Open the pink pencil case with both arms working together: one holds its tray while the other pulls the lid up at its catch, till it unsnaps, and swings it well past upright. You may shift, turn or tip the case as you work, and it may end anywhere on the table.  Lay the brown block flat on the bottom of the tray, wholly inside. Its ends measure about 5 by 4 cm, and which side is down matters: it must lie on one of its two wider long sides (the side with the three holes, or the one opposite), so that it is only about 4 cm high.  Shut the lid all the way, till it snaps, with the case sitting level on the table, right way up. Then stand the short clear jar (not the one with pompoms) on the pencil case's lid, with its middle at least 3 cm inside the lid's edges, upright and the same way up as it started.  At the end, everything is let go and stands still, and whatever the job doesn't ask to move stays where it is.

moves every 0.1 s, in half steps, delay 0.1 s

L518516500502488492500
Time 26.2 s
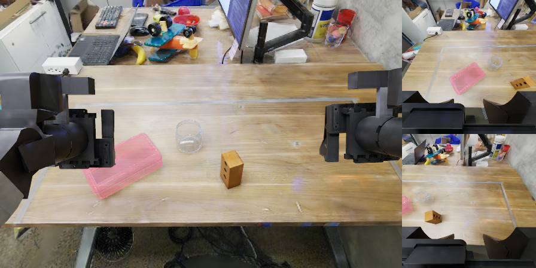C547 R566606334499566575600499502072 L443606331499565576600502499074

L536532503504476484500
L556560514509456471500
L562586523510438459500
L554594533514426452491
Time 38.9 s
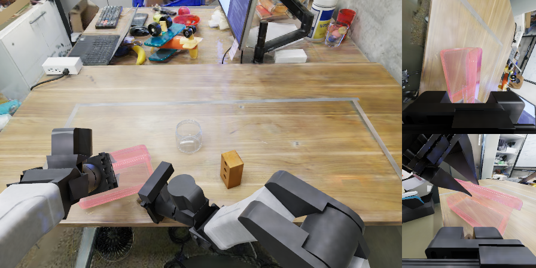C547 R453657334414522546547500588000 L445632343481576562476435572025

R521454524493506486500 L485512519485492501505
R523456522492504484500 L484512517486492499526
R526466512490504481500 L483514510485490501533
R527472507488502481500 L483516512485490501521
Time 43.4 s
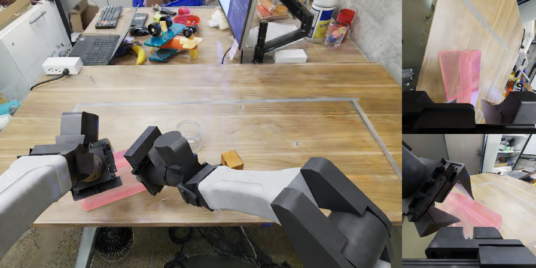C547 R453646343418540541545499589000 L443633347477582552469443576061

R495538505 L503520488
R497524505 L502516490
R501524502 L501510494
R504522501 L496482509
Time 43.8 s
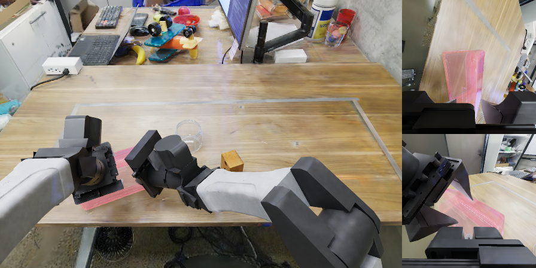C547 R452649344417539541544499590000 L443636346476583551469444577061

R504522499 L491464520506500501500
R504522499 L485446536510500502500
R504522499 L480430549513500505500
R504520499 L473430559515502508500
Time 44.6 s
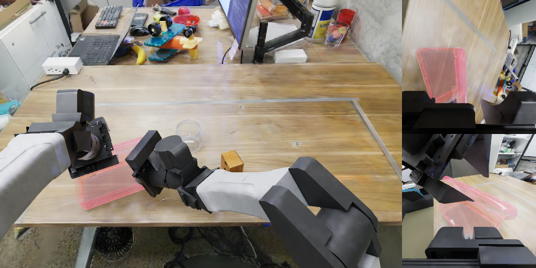C547 R452649345417538541544499590000 L440625359474577558470436571061

R505518495495500495500 L454460588511502507500
R505518495495500495500 L457474586509504506500
R505518495495500495500 L460486583507504504500
R505518495495500495500 L462502579507504504500
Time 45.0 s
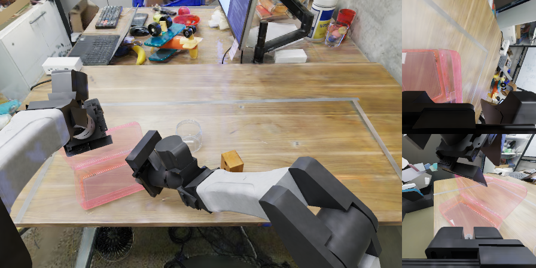C547 R452649345417538541543499590000 L433622373471574560471433568061

R505518495495502495500 L467512576507506504500
R505518495495502495500 L472516565508506502500
R505518495495502495500 L476518556508506502500
R505518495495502495500 L484502539508506502500
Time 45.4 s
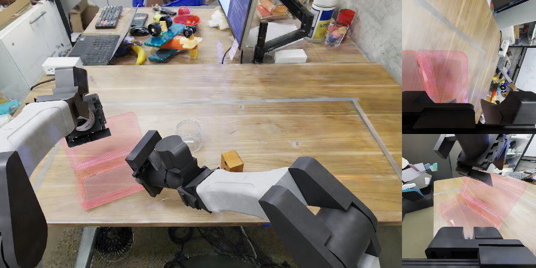C547 R452649345417538541543499590000 L429627383469573561472432568061

R507518496495502495500 L490488526508506502500
R507518496495502495500 L494476517508506500500
R505518495495502495500 L494472515508506500500
R507500496495502495500 L500458498506506499500
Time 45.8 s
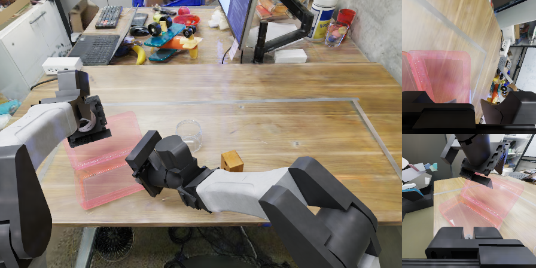C547 R452649345417538541543499590000 L428630385469573561472432567061

R508482494495502495500 L506446483506506499500
R510470494495502495500 L508444477506504501500
R510460494 L508442473
R510452494 L509450471
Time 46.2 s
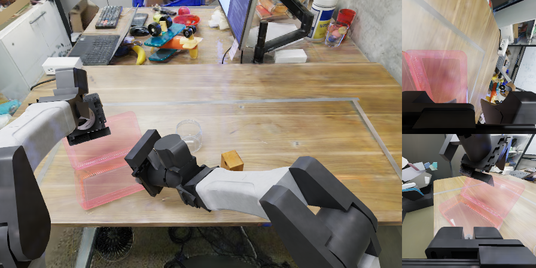C547 R452650345417540540543499590000 L428627385470571563473430566061

R510446494 L509466471
R507440496 L509480469
R505440497 L507488471494502499500
R502434499505502505500 L506490475
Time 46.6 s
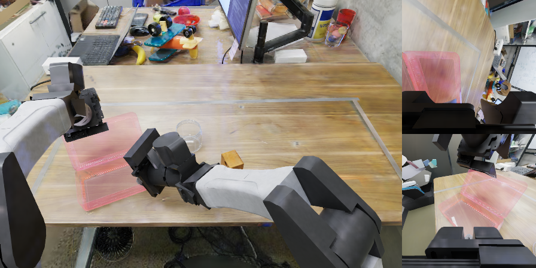C547 R453650343419544539543501590000 L428622384470570565473428564061

R502428500507502506500 L506486477
R501422502507502506500 L505482481
R499420504508502508500 L505482481
R497422505510502509500 L505480481
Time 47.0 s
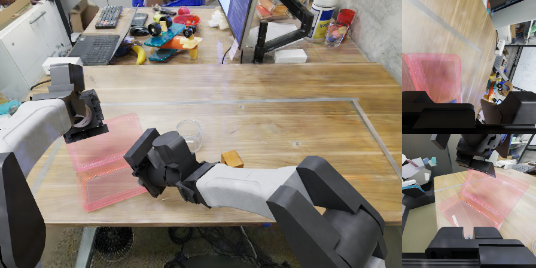C547 R454649343420546538543502590000 L428623383470571564473430566061

R496420507512500511500 L506482485
R494420509512502511500 L504488491
R494422509512500511500 L503500495
R494420509512502511500 L502510499
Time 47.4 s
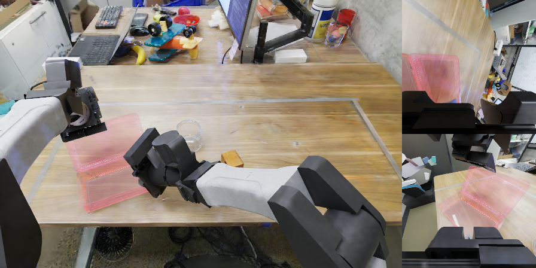C547 R455649342420547537543502590000 L428619381470570564473429565061

R491422510514500512500 L502510499
R488424514515500514500 L502508500
R486434515515500514500 L500506502
R486452515512500511500 L500504502
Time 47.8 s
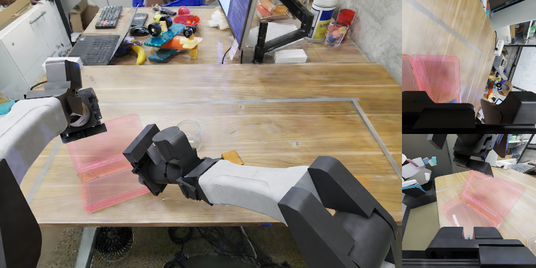C547 R455645342420547538544501590000 L428620381470571564473430566061

R488472514508500508500 L500504502
R491488510505500505500 L500504502
R495498505 L500504502
R497502503 L500504502
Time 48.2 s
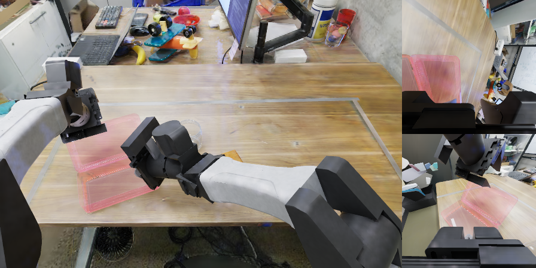C547 R454639343418542540543499590000 L429620381470571564473430566061

R500506502 L500504502
R500506500
R500508500 L500504502
R500508500
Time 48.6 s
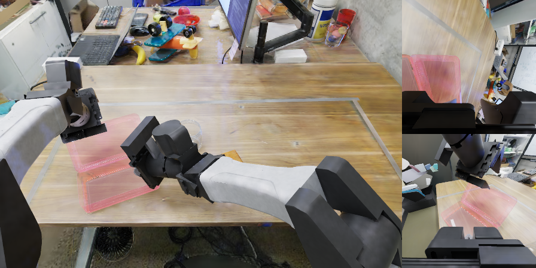C547 R454639344418541540544499590000 L429620381470571564473430566061

R500508500
R500508500
R502508500
R502510499
R502510499
R500510498
R500510498
R500510498
R519500507497506497500 L513502497501512502500
R539488518497510497500 L527502492501524506500
R582468536495522495500 L548500481504542511500
R618446547494532492500 L562488474507556514500
R650422544492540492500 L578470467516570520500
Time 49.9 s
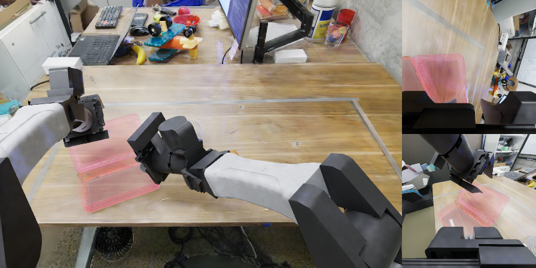C547 R459638348421542544548499588000 L432626379476573564482432571061

R662406537491542494500 L588448466525580525500
R666412519489544493500 L595434465535586527500
R666430503485544492500 L599432464538590530500
R668454485480544489500 L595440465540588530506
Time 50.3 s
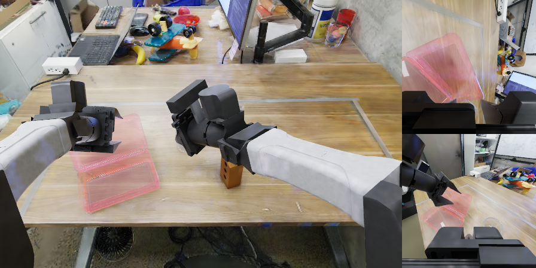C547 R483622359433542561567499575000 L444628371496569572514429569061

R671468473478544489500 L593448465542586533506
R663476463478542489500 L588452466542580531508
R653478454480540491500 L583454464544576531500
R614486455481530493500 L583452464548576532506
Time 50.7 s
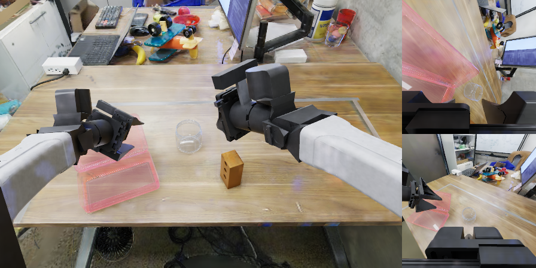C547 R509613360449547572582499558000 L456627365519560577547425547068

R579498455483520494500 L583450462554578532500
R542512463486512497500 L584450460558578532500
R519520465486506497500 L582452460562578531500
R509518469490502498500 L575454462561572529500
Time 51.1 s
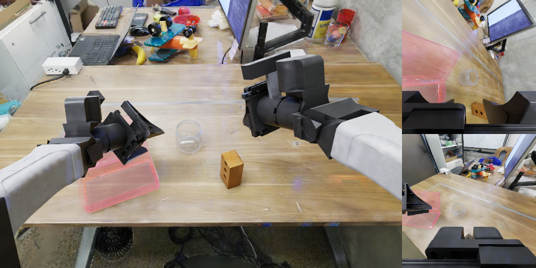C547 R521610358459551576588500548000 L468627359542550576568427510073

R507512473492502498500 L570454467561566527500
R506508477494502499500 L569466471566564526500
R506506477494502499500 L572476474570566525500
R505504481 L575496479574568524500
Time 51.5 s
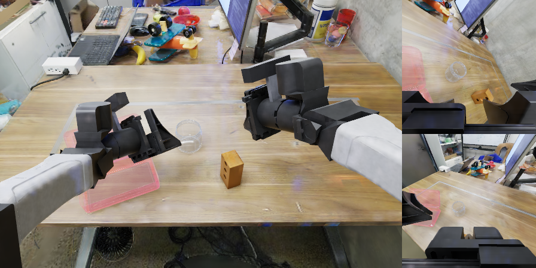C547 R522611356459553575588501548000 L479627354561538569573438470073

R501500486 L577514488576568525500
R498498491 L577544490579566523500
R497500497 L577568488577562521500
L571568480576558516500
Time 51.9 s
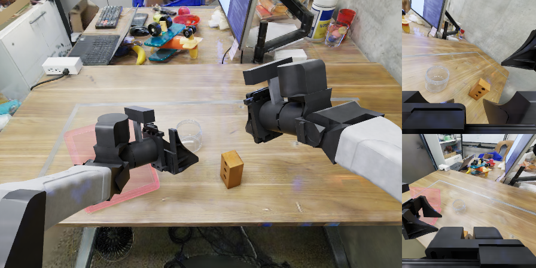C547 R522611354460554574588501547000 L490634350579526555561461431073

L565554479579554513500
L549520485570542507500
L537496492561532502500
L524476504545520501500
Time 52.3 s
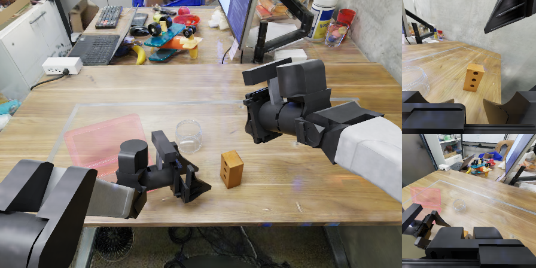C547 R522611354460554574588501547000 L498649345590519539542485410073

L515472508531512499500
L509478506519506498500
L507484504511504498500
L505488503506502499500
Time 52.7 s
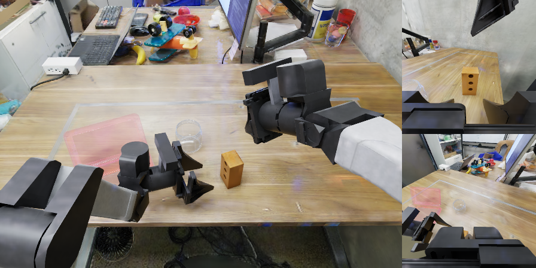C547 R522611354460554574588501547000 L500647346592514536537498407073

L506492501
L504494501
L503494503
L501494502
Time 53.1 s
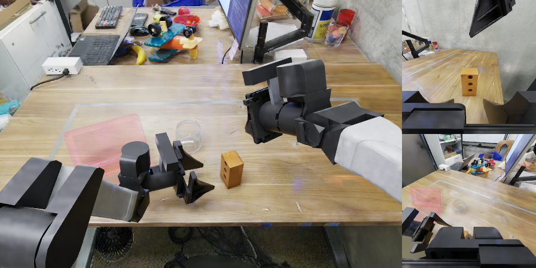C547 R522611354460554574588501547000 L500647346593513536536500407073

L501494504
L501494504
L501494504
L501494504
L501494504
L500494502
L500496502
hold
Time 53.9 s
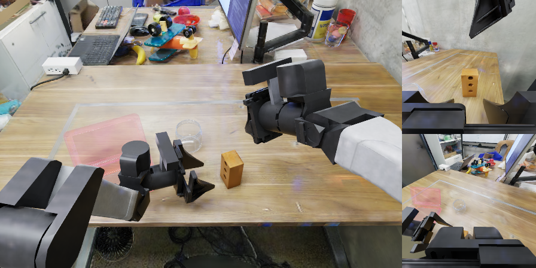C547 R522611354460554574588501547000 L501646346593513536536500407073

hold
L519500507
L538502513
L555504519
L556514524
L536522521494494501500
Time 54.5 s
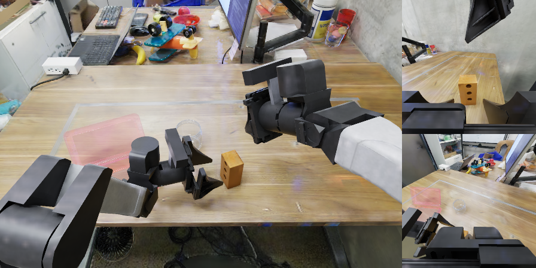C547 R522611354460554574588501547000 L508644347594511533532504405073

L526522521492492500500
L520520521494492501500
L520516521494492501500
L521516515494494501500
